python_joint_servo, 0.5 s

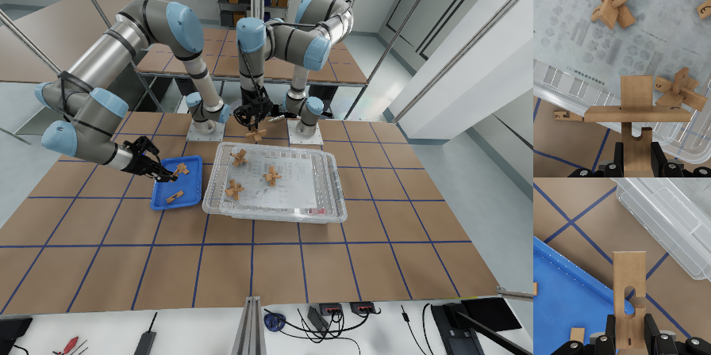R joints 70 -77 89 -84 -73 201, 543 -353 244, -17 37 -91, 71 69 14, 28. L joints -122 -93 -85 -92 90 -55, 359 -14 365, -1 -1 -100, 36 -93 0, 28. Camera 870 7 819, -49 7 -87, 2 100 6
right.servo_j([1.214, -1.344, 1.549, -1.474, -1.282, 3.512])
right.gripper.move(0.028)
left.servo_j([-2.137, -1.616, -1.487, -1.612, 1.563, -0.952])
left.gripper.move(0.028)

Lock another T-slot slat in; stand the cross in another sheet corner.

right.servo_j([1.377, -1.291, 1.319, -0.933, -0.937, 3.556])
right.gripper.move(0.000)
left.servo_j([-2.149, -1.641, -1.464, -1.605, 1.561, -1.384])
left.gripper.move(0.000)
